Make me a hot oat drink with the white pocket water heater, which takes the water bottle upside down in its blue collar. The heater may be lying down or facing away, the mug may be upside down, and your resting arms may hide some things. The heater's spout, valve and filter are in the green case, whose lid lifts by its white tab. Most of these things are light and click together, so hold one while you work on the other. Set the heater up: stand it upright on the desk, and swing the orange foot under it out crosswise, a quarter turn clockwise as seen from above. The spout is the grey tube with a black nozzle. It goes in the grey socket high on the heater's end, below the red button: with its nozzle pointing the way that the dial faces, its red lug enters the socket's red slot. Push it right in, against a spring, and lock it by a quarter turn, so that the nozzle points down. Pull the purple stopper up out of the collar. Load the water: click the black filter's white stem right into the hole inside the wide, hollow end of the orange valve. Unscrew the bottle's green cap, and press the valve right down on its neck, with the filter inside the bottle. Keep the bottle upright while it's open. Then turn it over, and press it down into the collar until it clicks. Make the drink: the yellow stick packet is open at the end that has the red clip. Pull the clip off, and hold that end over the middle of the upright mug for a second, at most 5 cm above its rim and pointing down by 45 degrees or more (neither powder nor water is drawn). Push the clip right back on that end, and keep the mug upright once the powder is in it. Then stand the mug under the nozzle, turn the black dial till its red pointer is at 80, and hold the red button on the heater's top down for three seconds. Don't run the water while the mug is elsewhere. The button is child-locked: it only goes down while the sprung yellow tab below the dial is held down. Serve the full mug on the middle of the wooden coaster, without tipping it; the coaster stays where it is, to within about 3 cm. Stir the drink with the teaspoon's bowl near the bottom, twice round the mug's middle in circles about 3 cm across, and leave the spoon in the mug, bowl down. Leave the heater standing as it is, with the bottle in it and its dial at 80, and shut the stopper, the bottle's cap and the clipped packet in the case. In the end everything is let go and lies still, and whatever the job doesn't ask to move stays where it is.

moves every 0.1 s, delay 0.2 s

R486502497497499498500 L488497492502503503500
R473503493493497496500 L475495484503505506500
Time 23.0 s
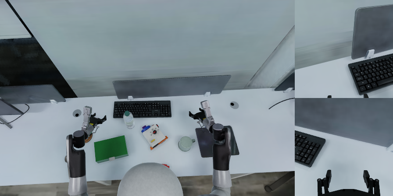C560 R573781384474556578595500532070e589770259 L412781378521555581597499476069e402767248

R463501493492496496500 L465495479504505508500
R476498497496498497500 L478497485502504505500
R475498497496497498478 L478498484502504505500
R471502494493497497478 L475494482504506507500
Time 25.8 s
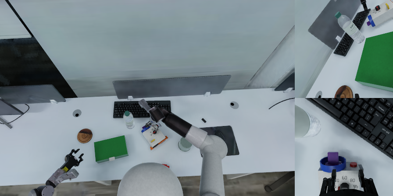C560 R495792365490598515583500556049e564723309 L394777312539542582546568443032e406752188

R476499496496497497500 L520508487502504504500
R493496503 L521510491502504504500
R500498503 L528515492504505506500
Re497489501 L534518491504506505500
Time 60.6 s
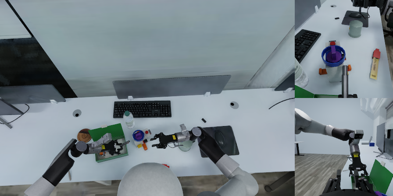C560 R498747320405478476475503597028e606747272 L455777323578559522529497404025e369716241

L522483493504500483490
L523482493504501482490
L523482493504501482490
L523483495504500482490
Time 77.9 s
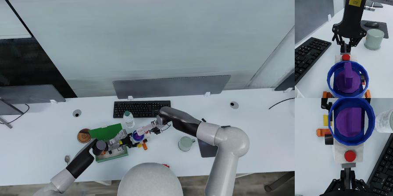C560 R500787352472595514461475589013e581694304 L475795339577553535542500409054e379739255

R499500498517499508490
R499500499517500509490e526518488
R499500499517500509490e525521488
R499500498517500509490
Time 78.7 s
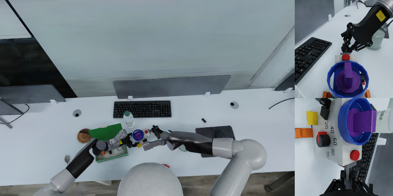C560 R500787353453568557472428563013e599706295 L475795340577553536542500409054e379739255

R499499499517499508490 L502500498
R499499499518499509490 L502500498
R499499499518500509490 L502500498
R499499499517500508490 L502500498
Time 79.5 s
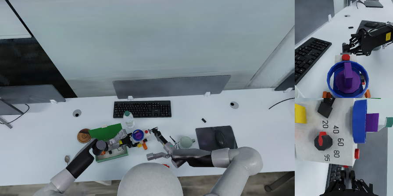C560 R500786353442517580492402516013e601726291 L475794340577553535542500409054e379739255

R498498500518500509490
R498498500511500505490
R497498500503500502490
R497498500
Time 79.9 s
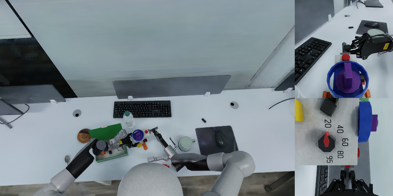C560 R500786353442498581501400498013e599735290 L475794340577553535542500409054e379739255

R498498500
R498497500
R498497500
R498498500
R498498500
R498497500501499500517
R498497500501499500517
R498498500501499500515
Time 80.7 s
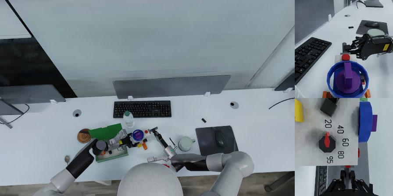C560 R500786353442498581501400498015e598736290 L475794340577553535542500409054e379739255

L498500503
L498500503
L498500503
L498500503
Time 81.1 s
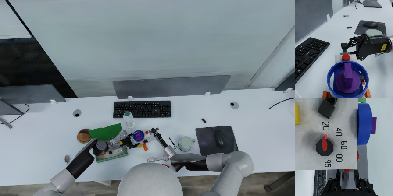C560 R500785352441497581501400497029e599735289 L476795339578553534541500409054e379739255

R507500493 L498500503
R512501484 L498500502
R516502480 L498500502
R516503479 L498500502
R509488483496496497516 L505497508500502501490
R502474486494491494516 L512493513500504501490
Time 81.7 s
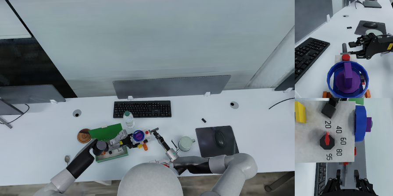C560 R504785346441496581501400496029e603732287 L476795339578553534541500409054e379739256

R500467494497492495511 L512492513501504500490
R500467496496492494500 L518494516501506499490
R497466492494489492500e525467474 L526495522501509499490
R499470497498493494500e520480476 L522494518501507499490
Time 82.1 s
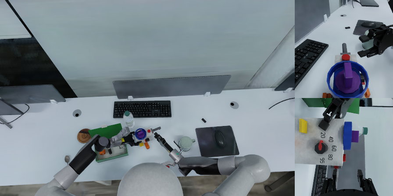C560 R503776339429512570490401507045e611721281 L482794344580554527533499406054e384742263

R500473498499494493500 L515498514501504499490
R496476492496490490500 L512504513501504500490
R495473495497488488500 L509502509501503500490
R494477497499489487500 L503502503
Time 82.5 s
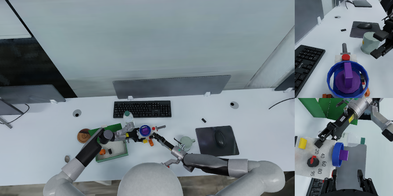C560 R501768336424524560478403511045e616712275 L488794349582553522526500404054e389744269

R493481498500490487500
R492486498500490486500
R492490499501490485500
R492491500502490485500e493490511
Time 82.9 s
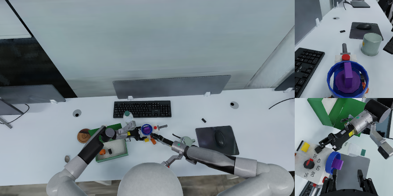C560 R499763334422542546458410510045e618705273 L489794349582553522526500403054e390744271

R492493501503491484500e490490514
R492495502504493484500
R492497502504493483500
R492498502504493483500
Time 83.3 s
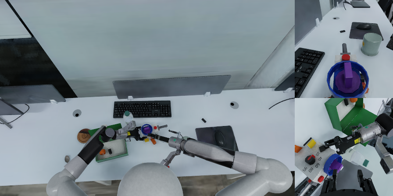C560 R496762334429558538437422501045e614700278 L489794349582553522526500403054e390744271

R492498504505493483500
R493499504505494483500
R494499506506495483500
R494500506507495483500
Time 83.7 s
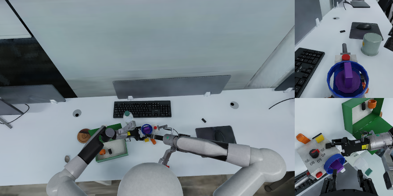C560 R494762335442573536420441491045e605692286 L489794349582553522526500403054e390744271

R494501508508496484500e473487518
R495502509508497484500e471489518
R496504509507498484500
R496504509508498483500
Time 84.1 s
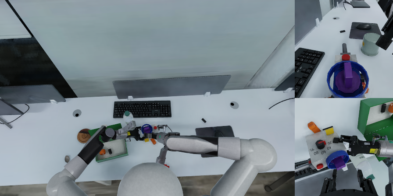C560 R493764339461582542408466481045e592685294 L489794349582553522526500403054e390744271

R496503510509498483500
R496503510508498484500
R496509512507498487500
R496515515506498489500
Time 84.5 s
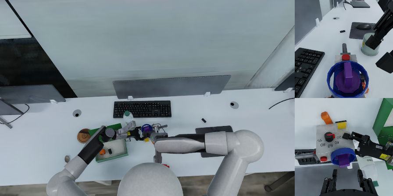C560 R492765342478584550403488477045e581681299 L489794349582553522526500403054e390744271

R497519513503499493500
R497519511501500497500
R497516509
R498510504
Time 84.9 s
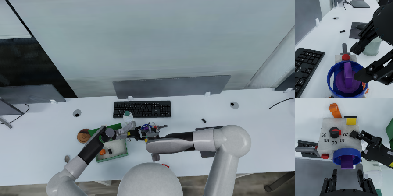C560 R491771348486583555403499475045e572681303 L489794349582553522526500403054e390744271

R499508503
R499509504
R499509505
R499508504
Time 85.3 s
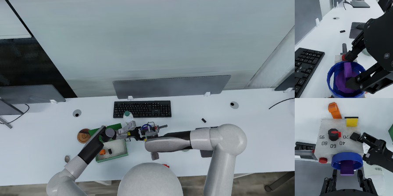C560 R490775350486583554403500475045e570683304 L489794349582553522526500403054e390744271

R499507504
R499508503
R499507503
R500505501499500499460
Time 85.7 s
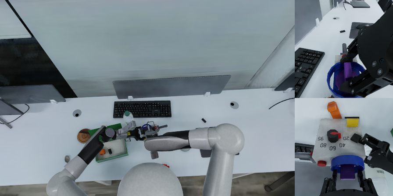C560 R490777352486583555403500475045e569684305 L489794349582553522526500403054e390744271

R500502500500500499460
R500501500500500500467e502505501
R500501500500500500471e503505501
R500501499499500501471
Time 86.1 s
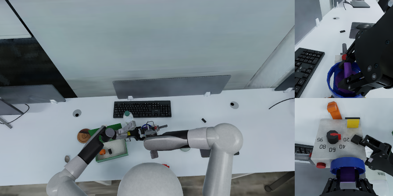C560 R490778353486583555403500475030e568685305 L489794349582553522526500403054e390744271

R501501499499500500471
hold
hold
hold
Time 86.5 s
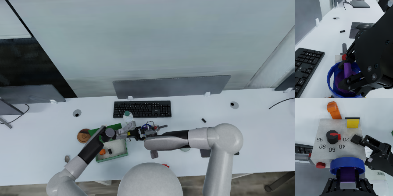C560 R490778352486583554403500475030e569686305 L489794349582553522526500403054e390744271

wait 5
R500490500
R500479500
R499471501 L498501501
R497466503 L496502502
R498468502 L496501502
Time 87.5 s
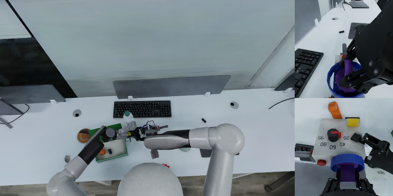C560 R490773352487584553403500475030e570684304 L489795349582553521525500403054e391744271

R498468502 L496501502
R498479502 L496501502
R499490503 L497501502
R500497502 L498501502
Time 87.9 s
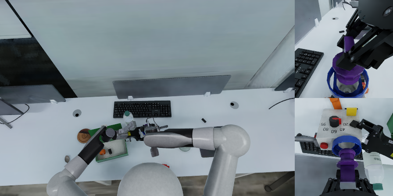C560 R490763352486584553403500475030e572679302 L489795349582553521525500403054e391744271

R499497502 L498501501
R499497501 L498501501
R499497501 L498501501
R499497501 L499501501
R499497501 L499501501
R499497501 L499501501
R499498501 L499501501
L499501501
L499501501
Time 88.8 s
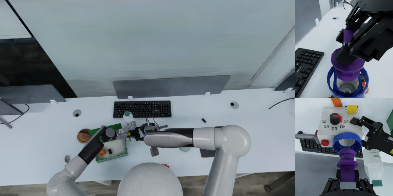C560 R490762352486583554403500475030e572679302 L489795349582553521525500403054e391744271

L499501501
L499501501500500500516
L499501501500500500516
L499501501500500500514
L503498498
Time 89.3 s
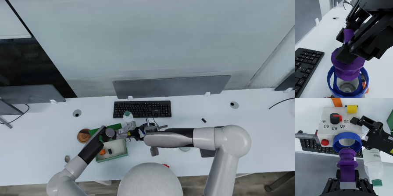C560 R490762352486583554403500475030e572679302 L488795350582554522526500403065e390744271

L503498498
L504497498
L504497498
R497494498496505503490 L492489494
R494487495492511505490 L481480491
R494488498494509504490 L483481493
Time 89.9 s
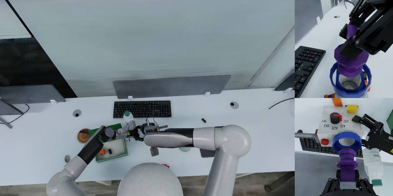C560 R490761352487584552403498478030e572679302 L486795349582554522526500403068e389743270

R494489498494508504490 L487476493
R495489497492510505490 L487469491
R494488498493509505490e493489496 L486470493
R494490497493508504490e492487495 L491469493
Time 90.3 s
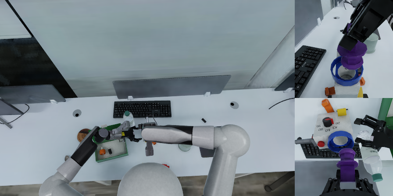C560 R487756350487589543401489494030e570677301 L477785346581554522526499404068e383738265

R495489498494509503490 L494464491
R494489497493510504490 L494459491
R491491495493509505490 L492460491
R490493495493509505490e490491497 L491461492
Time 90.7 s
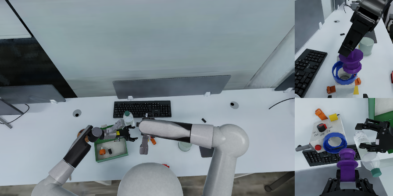C560 R484752348487592536402483508030e567674300 L473773343581554522526499404068e378732262

R490495494492509504490e488489496 L491462492
R490493496493510504490 L483468496
R489495494493510504490 L475475499
R488497492493509504490 L471479502e495494489
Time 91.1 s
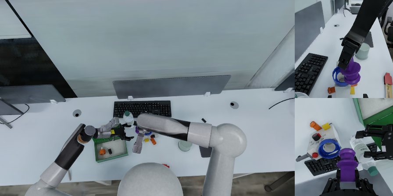C560 R480749346485595527405478524030e563672300 L466761341582554521526499403068e375727258

R487498491492509504490e489495498 L472487511e499499498
R487499491491510505490e489494497 L473497519
R488498494493510504490 L476500521
R488500493493509504490 L486503525
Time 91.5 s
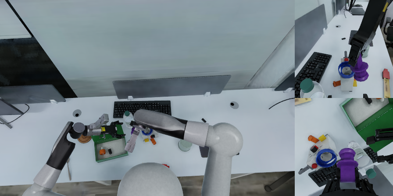C560 R474748342481596519411475539030e560672300 L453758347581554522526500403068e375726258

R487501491492509504490 L493507531
R487502491492509504490 L499508532
R484504489491511505490 L502503519
R481506487489513507490e492505503 L505498505
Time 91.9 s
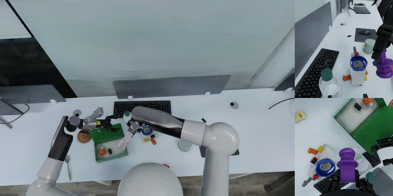C560 R470748339478597512418475551030e557673301 L448761357581554522527500404068e377727264

R480509486488514507490e493507504 L505497499
R482510488488514506490 L505497499
R481516487488513507490 L505497498e498492501
R482521488488514507490 L505498498e498491501
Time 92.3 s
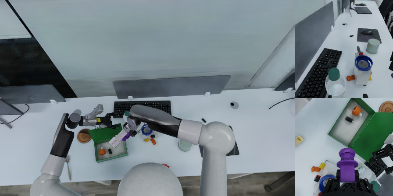C560 R462750334470595502433477570030e555676303 L448761359581554522527500404068e379728267

R486529489487514506490 L503498499
R488534489488513506490 L504497499
R494525492492508504490 L504497499
R496525493492506504490e506528509 L504497499
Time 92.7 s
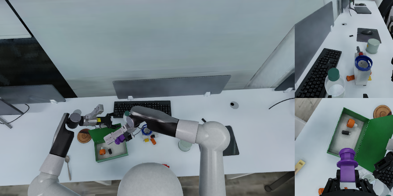C560 R455760331460592495450483585030e555685307 L448761359581554522526500404068e379726267

R494530495492509505490 L504497499
R495535494491510504490 L503498498
R496535492491509504490 L503498498e498493500
R495536493491509505490 L503498498e498492500
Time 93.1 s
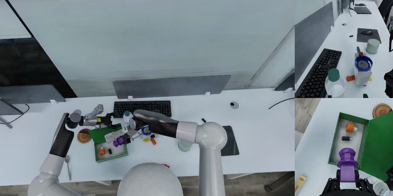C560 R452772329453588491463490592030e557697310 L449761359582553522526500403068e379725267

R497536493491508504490 L502498499
R497536494492507503490e504538502 L503498499
R497535497494506503490e503537500 L503498499
R499525496495504502490 L503498499
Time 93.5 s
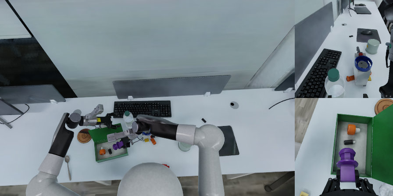C560 R450785327448584488473497596030e558708311 L449761359582553522526500403068e378724267

R500521497497502501490 L503499499
R500520499 L503499499
R501522498498501500490 L503499499
R500514498 L503499499e499494501
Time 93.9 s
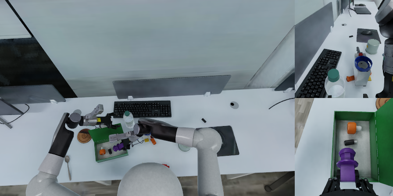C560 R450792327446583487476499597030e558715311 L449761359582553522526500403068e378723267

R500512499 L503499499e499493501
R500511499
R501512498
R500510498
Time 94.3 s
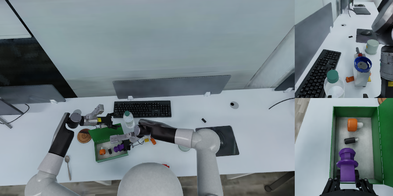C560 R450797327446583487476500597030e558718311 L449761359582553521525500403068e378722267

R500510498
R500510499e501510498
R501510499e501511498
R500507497
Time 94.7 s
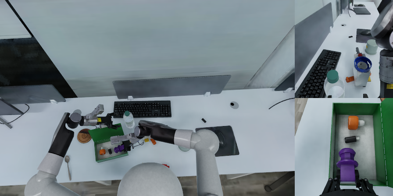C560 R450801327446583487476500597030e557721310 L449761359582553521525500403068e378722267

R500504498499501500515
R500502499500501500515
R500501499500500500513
R501501498
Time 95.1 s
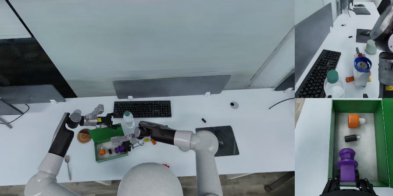C560 R450802327446583487477500597042e557723310 L450761359582553521525500403068e378722267

R501501499
hold
hold
hold
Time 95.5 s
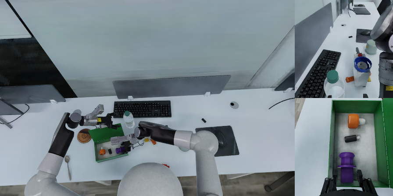C560 R450802326446583487477500597043e558722310 L450761359582553521525500403068e378722267

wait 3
R501486499
R502471499500501500500
R500460500
R500472500
R507477494501508502500
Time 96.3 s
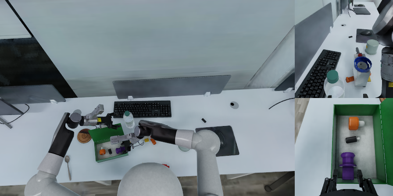C560 R450793326446583487478501597043e560720310 L450761359582553521525500403068e378722267

R515476487500515502500e534512494
R518486484500515502500 L503495486
R517499485500514503500 L506490472
R516506485499512502500 L505491469
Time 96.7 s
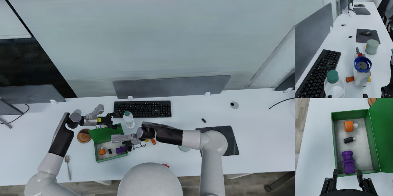C560 R455785324443582498494498600043e569721308 L450760357582553521525500403068e377721265

R520508487499512502493 L513494473
R524509489500513502493 L522497475
R524510490499512501495e526513486 L524498477
R526511491499512501500e526508485 L527504485
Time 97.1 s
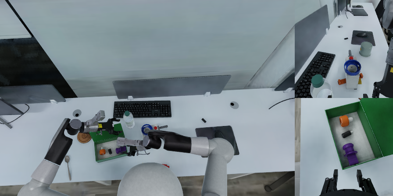C560 R464788319442580511515498599037e581731302 L457756345582553522525500403068e373720258

R531512495501513501500 L531510492
R530512494500512502500 L532512493
R530512496499512502500 L526521497
R532512499500514501500 L521530502499502500500
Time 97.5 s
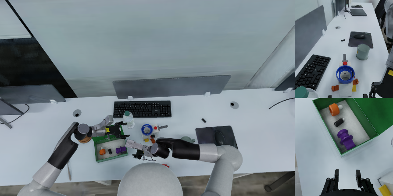C560 R474792318443579521530497595037e590735296 L467759342582553522526500403068e374721259

R530512500500513501500 L517532503
R529512500499512502500 L513532505
R531512504500513501500 L511535507
R530512505500513501500 L509534507
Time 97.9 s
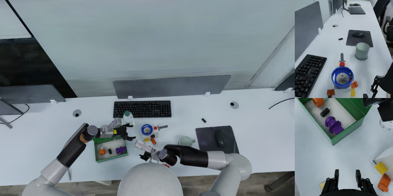C560 R485796319445578531548498588037e599738287 L473770343582553521524500403068e377726263

R527511505500513501500 L510534506
R526510508500513501500 L510536507
R523509507500512501500 L510535506
R521508509500513501500 L506521503
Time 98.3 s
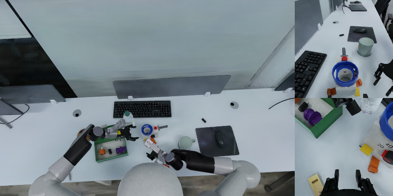C560 R498801323452576543565498576037e606739280 L477784347582553521524500403068e381731267

R517507510500513502500 L502508500
R513506509500511502500 L500502500
R509505506499507500500 L500502500
R507504505500506500500 L500502500
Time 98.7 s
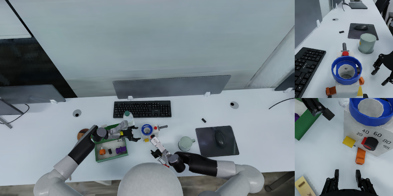C560 R504803326457575551576499565037e608740276 L479787347582553520524500403068e383733269

R506502507501507501500 L500502500
R505503505500506501500
R504502504499505501500
R504502505500505501500
